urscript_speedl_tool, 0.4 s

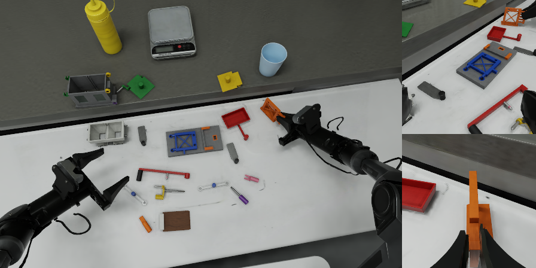R 257 745 365, -53 50 68, 79 1 61, 8. L -230 647 178, 66 36 66, 71 0 -71, 97. Camera 794, 0 92 38, 100 0 0

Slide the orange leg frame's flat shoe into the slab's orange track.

speedl(in_tool([0.050, -0.017, -0.031, 0.00, 0.01, 0.02]), a=5) # right
rq_move(255) # right
speedl(in_tool([-0.017, -0.067, 0.007, 0.54, -0.10, 0.00]), a=5) # left
rq_move(42) # left
